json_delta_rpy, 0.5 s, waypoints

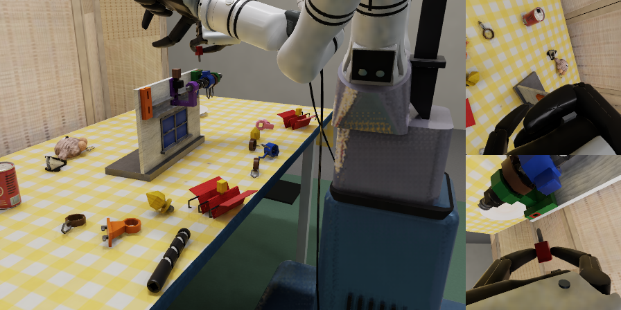R 473 -124 267, 74 -26 -61, 49 84 23, 15, tips -7 80 131, -5 120 138, -14 89 85, -32 88 81, -51 93 79. L 364 265 338, 66 -14 -73, 66 -36 66, 33, tips 13 68 134, 15 123 141, 20 86 84, 37 87 77, 55 94 72. Camera -49 878 391, 36 -86 -35, -92 -39 0

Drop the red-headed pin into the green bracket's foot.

{"right": {"position": {"x": 5.4, "y": -1.8, "z": -7.6}, "rotation": {"roll": -4.7, "pitch": -5.3, "yaw": -7.2}, "grip": 0.00, "thumb": {"thumb_x": 0.0, "thumb_y": -0.2, "thumb_z": 0.1}, "middle": {"middle_x": 0.0, "middle_y": 0.0, "middle_z": -0.1}, "little": {"little_x": 0.0, "little_y": 0.0, "little_z": -0.1}}, "left": {"position": {"x": 0.0, "y": -0.2, "z": 0.0}, "rotation": {"roll": 0.1, "pitch": 0.0, "yaw": -0.1}, "thumb": {"thumb_x": 0.0, "thumb_y": 0.1, "thumb_z": 0.0}, "index": {"index_x": 0.0, "index_y": -0.8, "index_z": -0.3}, "little": {"little_x": 0.0, "little_y": 0.0, "little_z": 0.1}}}
